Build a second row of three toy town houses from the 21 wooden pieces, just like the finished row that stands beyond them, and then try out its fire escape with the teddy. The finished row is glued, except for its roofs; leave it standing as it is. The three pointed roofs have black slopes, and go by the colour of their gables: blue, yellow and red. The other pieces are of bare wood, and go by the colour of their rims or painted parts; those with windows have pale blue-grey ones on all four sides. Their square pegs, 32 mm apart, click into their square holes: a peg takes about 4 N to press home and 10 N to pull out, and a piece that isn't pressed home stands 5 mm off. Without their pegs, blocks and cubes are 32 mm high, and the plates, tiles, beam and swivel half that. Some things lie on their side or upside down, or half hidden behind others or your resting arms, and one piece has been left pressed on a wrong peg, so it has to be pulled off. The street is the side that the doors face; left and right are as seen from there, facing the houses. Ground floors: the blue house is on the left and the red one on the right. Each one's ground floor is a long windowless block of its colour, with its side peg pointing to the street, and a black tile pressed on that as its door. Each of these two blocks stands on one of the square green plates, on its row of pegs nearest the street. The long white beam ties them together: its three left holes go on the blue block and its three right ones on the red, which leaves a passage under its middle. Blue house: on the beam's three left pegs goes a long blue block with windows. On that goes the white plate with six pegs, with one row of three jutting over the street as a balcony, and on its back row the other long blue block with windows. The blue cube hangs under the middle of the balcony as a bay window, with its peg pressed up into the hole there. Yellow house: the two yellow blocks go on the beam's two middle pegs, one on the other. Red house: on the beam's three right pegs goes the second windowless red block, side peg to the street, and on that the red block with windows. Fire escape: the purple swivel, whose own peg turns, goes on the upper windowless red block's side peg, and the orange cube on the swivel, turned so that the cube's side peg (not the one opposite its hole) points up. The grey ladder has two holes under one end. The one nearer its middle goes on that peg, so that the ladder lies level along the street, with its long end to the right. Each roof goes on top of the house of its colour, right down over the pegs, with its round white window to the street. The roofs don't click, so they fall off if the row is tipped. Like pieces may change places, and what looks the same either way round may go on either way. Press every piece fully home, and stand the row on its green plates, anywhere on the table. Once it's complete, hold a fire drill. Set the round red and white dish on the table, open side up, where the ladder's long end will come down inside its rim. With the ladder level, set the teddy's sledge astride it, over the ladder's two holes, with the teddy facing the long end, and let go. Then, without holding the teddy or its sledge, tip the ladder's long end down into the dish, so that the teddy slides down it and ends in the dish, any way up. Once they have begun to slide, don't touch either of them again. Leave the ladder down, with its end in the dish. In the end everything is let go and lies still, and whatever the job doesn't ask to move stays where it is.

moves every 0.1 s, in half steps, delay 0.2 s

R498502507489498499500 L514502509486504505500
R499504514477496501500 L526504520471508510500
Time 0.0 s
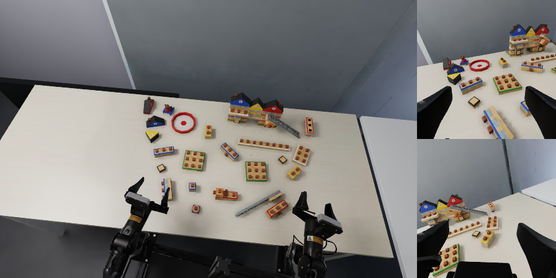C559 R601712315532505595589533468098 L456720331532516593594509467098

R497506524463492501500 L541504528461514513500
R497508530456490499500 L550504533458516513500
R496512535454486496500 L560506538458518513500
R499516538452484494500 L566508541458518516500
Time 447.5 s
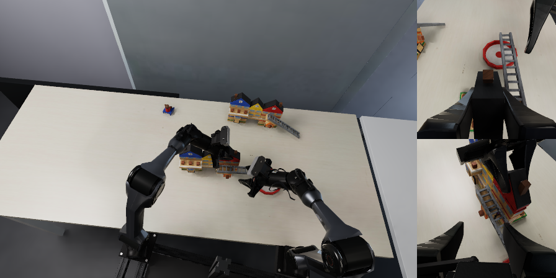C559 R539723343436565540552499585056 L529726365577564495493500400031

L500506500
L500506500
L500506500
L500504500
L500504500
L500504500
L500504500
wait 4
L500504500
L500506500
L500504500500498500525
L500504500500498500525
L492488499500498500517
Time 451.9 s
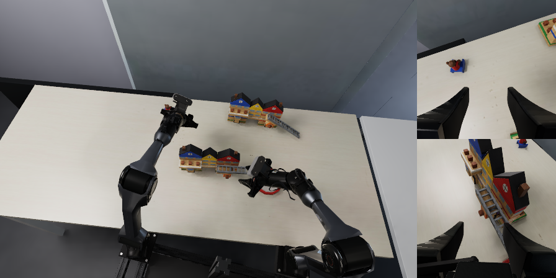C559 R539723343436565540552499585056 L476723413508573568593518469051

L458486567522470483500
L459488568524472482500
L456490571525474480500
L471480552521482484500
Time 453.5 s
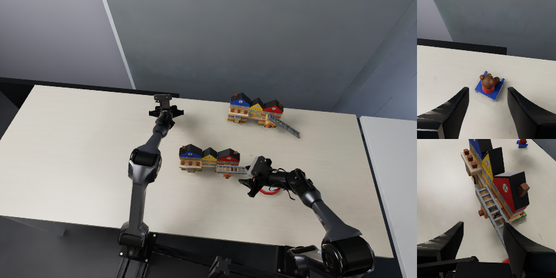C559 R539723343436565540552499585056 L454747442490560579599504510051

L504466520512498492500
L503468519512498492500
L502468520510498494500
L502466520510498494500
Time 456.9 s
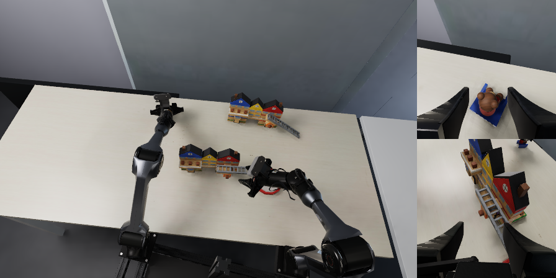C559 R539723343436565540552499585056 L453753452489556582599499514051

L501508499
hold
hold
hold
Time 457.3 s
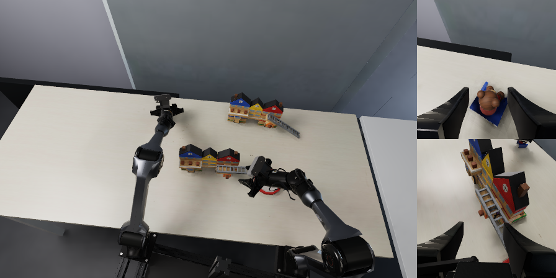C559 R539723343436565540552499585056 L452755452489556582599500514051

L503500500500500500464
L503500500500500500464
L503500500500500500479
L503500500500500500493
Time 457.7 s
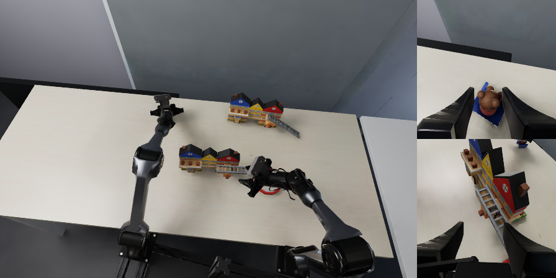C559 R539723343436565540552499585056 L452755452489556582599500514030

L499462487501500499493
L496426477503500500493
L498390456
L501366441506502500490
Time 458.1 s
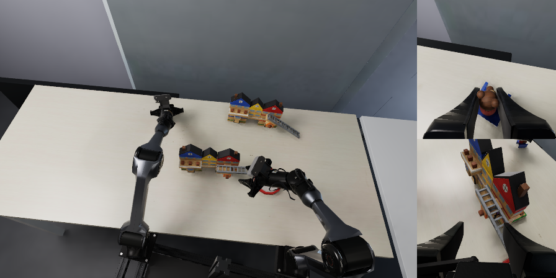C559 R539723343436565540552499585056 L453752450489556582599500513022

L507370424503506500490
L514380416503508500504
L524394407501512501500
L533402401501514501500
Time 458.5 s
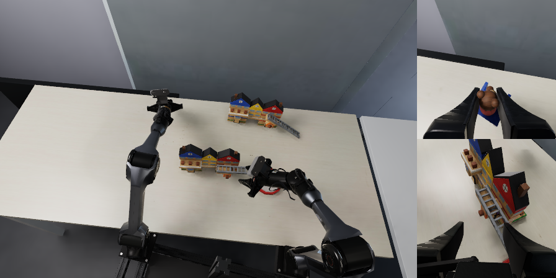C559 R539723343436565540552499585056 L454731440492554584599499510022

L543408398501518501490
L549412395500522503504
L548428404501522501500
L544442413501522501500
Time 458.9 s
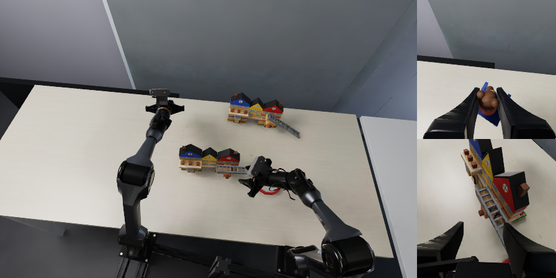C559 R539723343436565540552499585056 L459716427498552585600500502022

L540454422500520500500
L526470445500514500490
L530472444500514500490
L534472438503516500504
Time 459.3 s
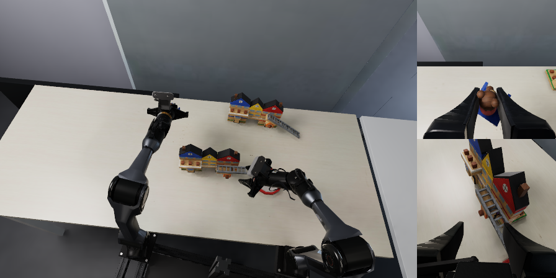C559 R539723343436565540552499585056 L466706414508551585600501490022

L541466429503520500500
L533472444503516500500
L536474444503518500500
L538476437503520500500
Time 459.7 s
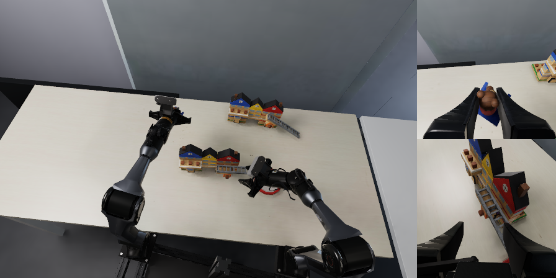C559 R539723343436565540552499585056 L472700404516550585598503480022

L546474428503524500500
L536480444503520500500
L539482441504522499500
L542484436504524499500
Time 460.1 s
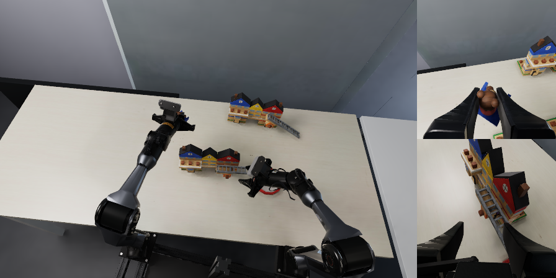C559 R539723343436565540552499585056 L477696396524548584596503471022

L550480427504528499500
L539482444504522499500
L540486443504522499500
L546492438504526499500
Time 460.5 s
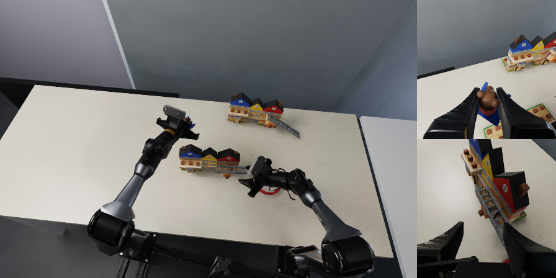C559 R539723343436565540552499585056 L484693386535546582591504458022

L555492427504530499500
L540492446504522499500
L540496446504524499500
L546502440504526499500
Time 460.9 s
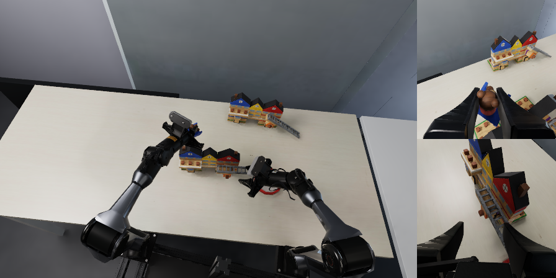C559 R539723343436565540552499585056 L492691377546544577584506446022

L555504433504532499500
L561508430503534500500
L562514432503534500500
L561518433501534501500
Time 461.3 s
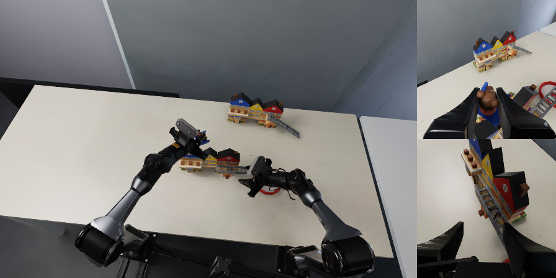C559 R539723343436565540552499585056 L500691367559541569574507433022

L560532439499532501500
L560540444494532502500
L561550446493530504500
L545542463493522504500
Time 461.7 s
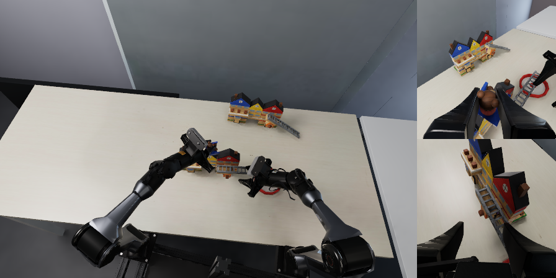C559 R539723343436565540552499585056 L509695358569542559562509422022

L540556476490518506500
L538568485487514509500
L542580484484516509500
L536582492482512510500
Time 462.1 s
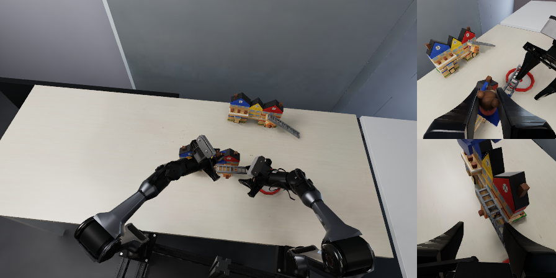C559 R539723343436565540552499585056 L517701353574545549552508415022

L526572499484508509500
L518560503485504508500
L515548502488504505500
L511534501493504504500
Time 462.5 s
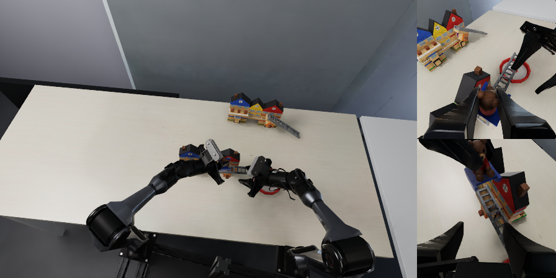C559 R539723343436565540552499585056 L521713352574553542547505412022

L510526499494502502500
L507522499493502501500
L507520499494502500500
L506520500
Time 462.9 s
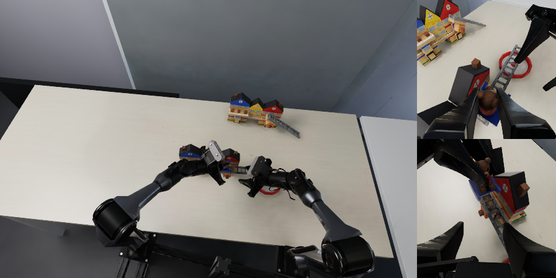C559 R539723343436565540552499585056 L523719353572557539546503411022

L504520502494500500500
L503522503
L501520501
L501514499
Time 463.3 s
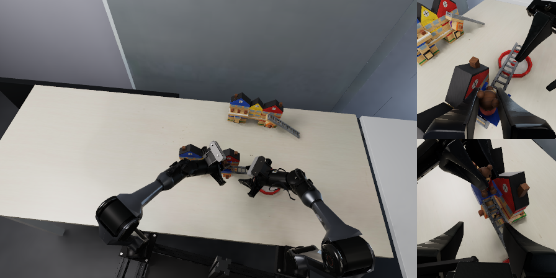C559 R539723343436565540552499585056 L524722354572558538545502411022

L499510499
L499508499
L499508499
L499508499
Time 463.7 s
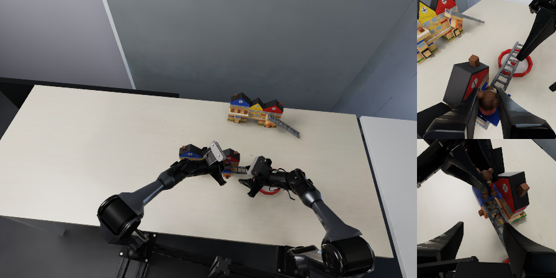C559 R539723343436565540552499585056 L524722354572558538545501411022

L499508499
L499504499
hold
hold
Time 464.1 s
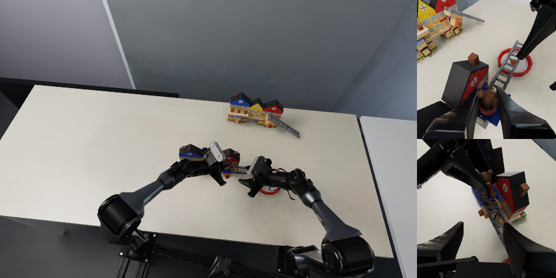C559 R539723343436565540552499585056 L524723354572558537545500411022

hold
L500502503499500501500
L500506506497500503500
L501508507496500504500
L501506510
L499506508
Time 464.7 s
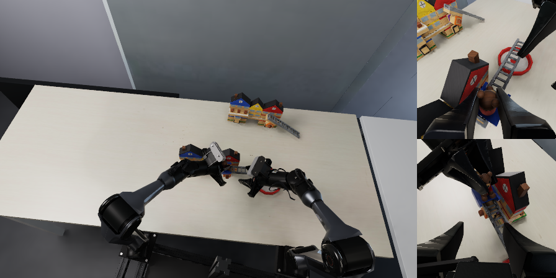C559 R539723343436565540552499585056 L524725354571560537546500411022

L500508506
L500508503
L499510501
L500508500
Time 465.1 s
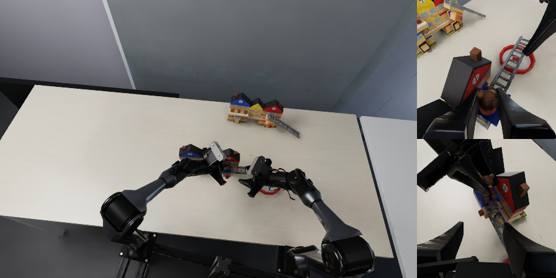C559 R539723343436565540552499585056 L524726355571560537546500411022

L499506501
hold
hold
hold
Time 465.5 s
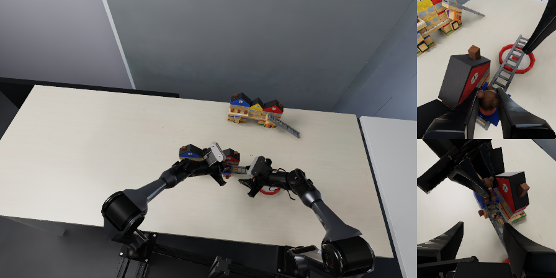C559 R539723343436565540552499585056 L524727355571560536546499411022

L499502501
L499504501
R493508498500514503500 L499502501497500500515
R488516495498530504500 L500500500497500500515
R485524492497542505500 L493486495500500500509
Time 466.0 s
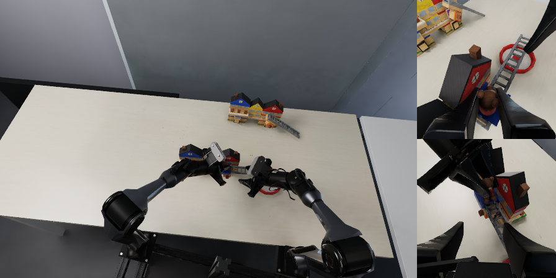C559 R539723343436565541553499585056 L524727355571560536546499411027

R485528492495548507500 L489472491
R486528493495550507500 L480448486
R486528493495552507500 L471428483
R488530495497550508500 L457420490503496497500
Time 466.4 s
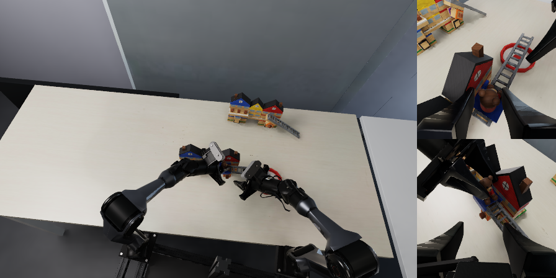C559 R535727341445564554570501571056 L522725355570561536547499412036

R489532496498550507500 L444424497507492496500
R496528498498536504500 L455446500507492496500
R497532500501534504500 L447462512504488502500
R493534498504532502500 L435476520499484508500
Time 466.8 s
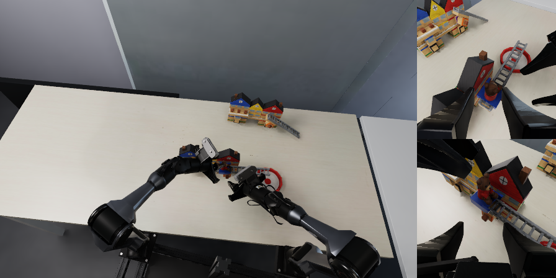C559 R531730340458563566586505551056 L515714354571559540549500413036

R493532498506530500500 L436480522497484508500
R494534500507534499500 L442480522498486510500
R494536502510540499500 L448482522499486508500
R500528503507532499500 L464484516500490506500
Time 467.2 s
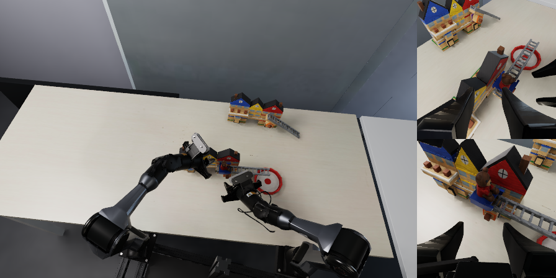C559 R529733340467560573593505537056 L505712357564563544556500417036

R498522507511532498500 L481486509500494503500
R494524508517536498500 L494486502
R491528514523538496500 L497488500
R493526514523536496500 L499488501
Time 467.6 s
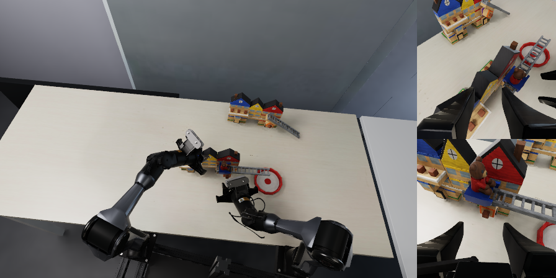C559 R527738339482556581598503520056 L501711359561565545560500420036

R498518513519530497500 L499488501
R502514514514522498500 L500490500
R503512516511518498500 L500494500
R505512517510514496500
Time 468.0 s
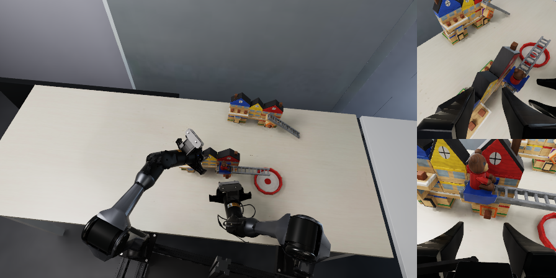C559 R525741341496547588600500504056 L500711359561565546560501420036

R505512517509514498500
R503514516509512498500
R505510512506510498500
R507506507504506496500
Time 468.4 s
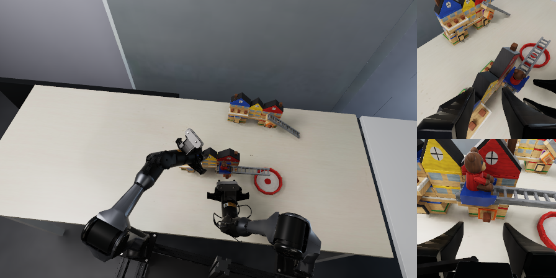C559 R525743343502544590600500498056 L500710359561565546560501420036

R507504505
R505504503
R505504503
R504502502
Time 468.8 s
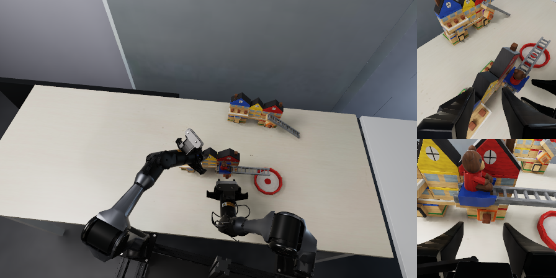C559 R525743344505543590600500495056 L500710359561565546560501420036

R504502502
hold
hold
hold
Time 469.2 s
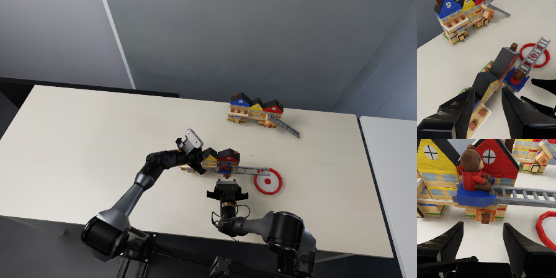C559 R526744344506542591600499494056 L500710359561565546560501420036

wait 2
R501506513
R501510523500500503500
R502512530
R500508524
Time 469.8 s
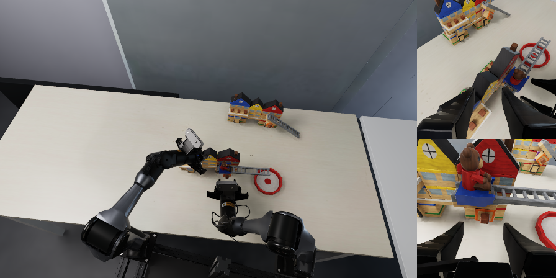C559 R526744345506541591600499494056 L500710359561565546560501420036

R496510520
R496510517
R497512518
R497512518497498503500
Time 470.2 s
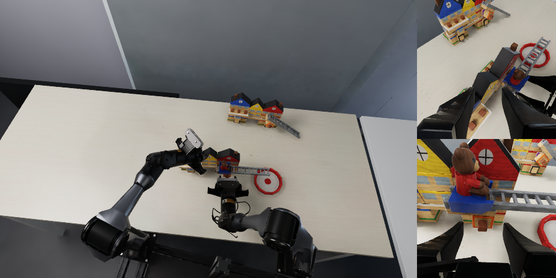C559 R527745348507540591600499493056 L500710359561565546560501420036

R497512518497498505500
R497510518497498505500
R496508511
R495506507
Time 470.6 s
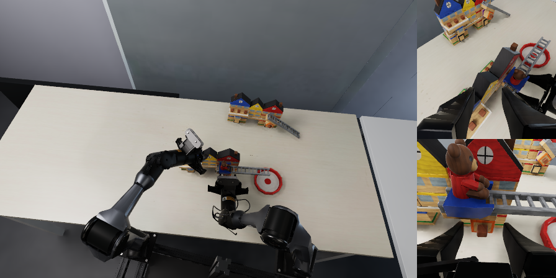C559 R527747351506541591600501493056 L500710359561565546560501420036

R497506503
R497506503
R497506503
R497506503
R499504501
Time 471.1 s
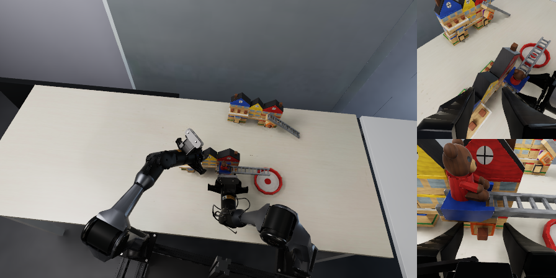C559 R527747352506541591600501493056 L500710360560565546560501420036

hold
hold
R500500500500500500469
R500498500500500500469
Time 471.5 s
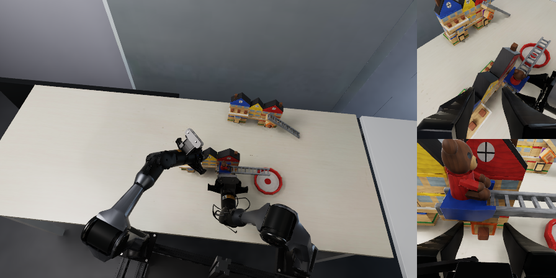C559 R526747352505542591600502494056 L500710360560565546560501420036

R500498500500500500481
R500498500500500500494
R500500500500500500495
R500500500500500500495
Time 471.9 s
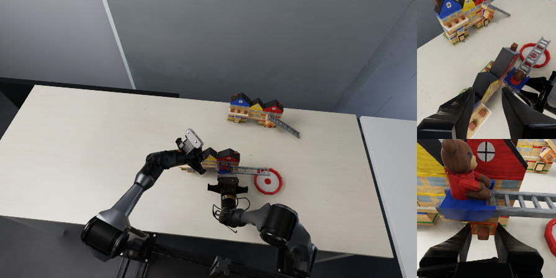C559 R526747352505542591600502494031 L500710360560565546560501420036

R500500500500500500505
hold
R497498500502498533500
R494498500504498565500
R493498501506498594500
R492496499505498605500
R494496500504498574500
R497496500502500538500
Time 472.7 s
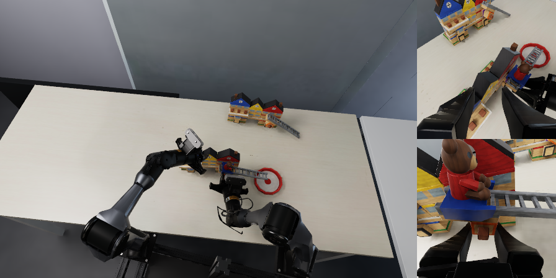C559 R525748352490539592593536495031 L500710360560565546560501420036

R500498500502500511500
hold
hold
hold
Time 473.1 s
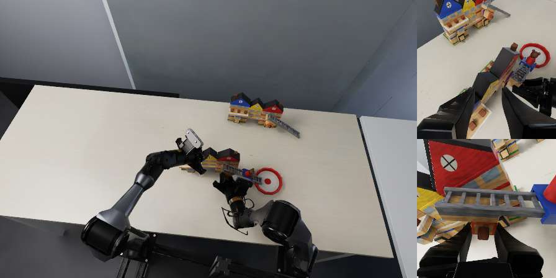C559 R525747352482535592582557494031 L500710360560565546560501420036

hold
hold
hold
hold
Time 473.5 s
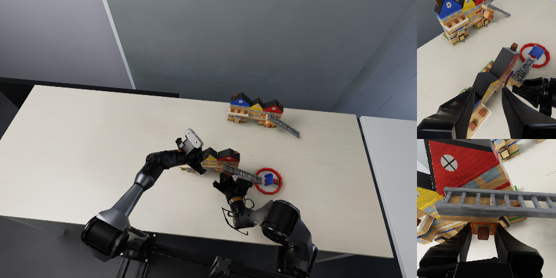C559 R525747352482535592582557495031 L500710360560565546560501420036

R503500500500500500515
R503500500500500500515
R503498495500500500510
R504498489
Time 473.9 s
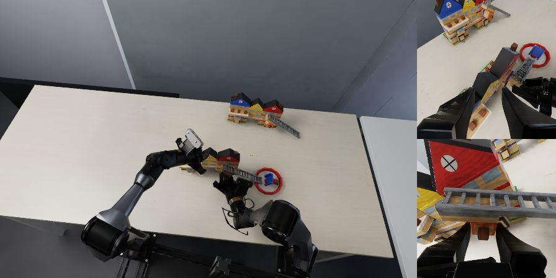C559 R525747352481534592581558495040 L500710360560565546560501420036

R506492476
R505486463
R507476451
R509472444
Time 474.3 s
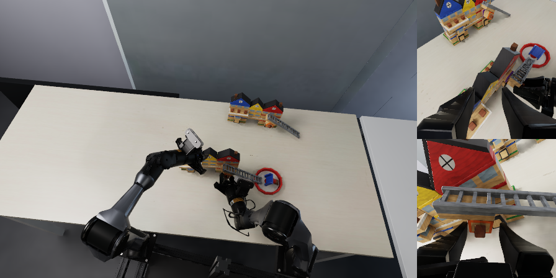C559 R526748351481535592582557495045 L500710360560565546560501420036

R513460433
R517450423
R521442418
R522440416
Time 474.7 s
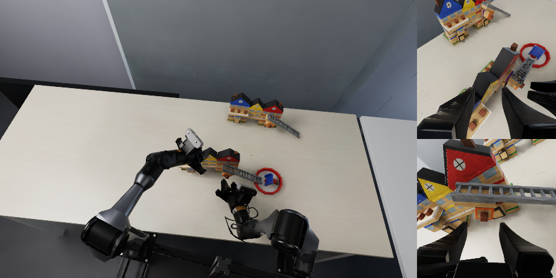C559 R527742340481534592581558496045 L500710360560565546560501420036

R518456444
R510474472
R506490492
R500496494
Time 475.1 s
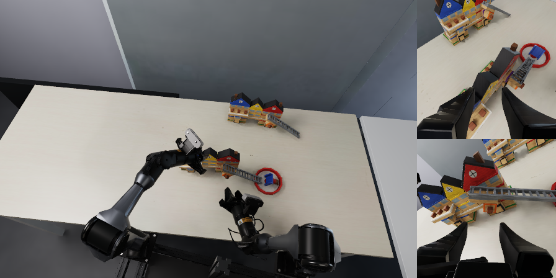C559 R529734330481534592581558495045 L500710360560565546560501420036

R499496496
R499496496
R499498496
R499500496
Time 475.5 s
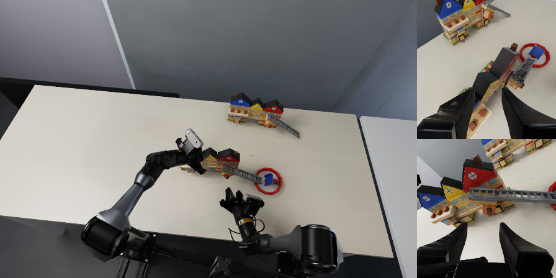C559 R530733330482534592582558495045 L500710360560565546560501420036

hold
hold
hold
hold
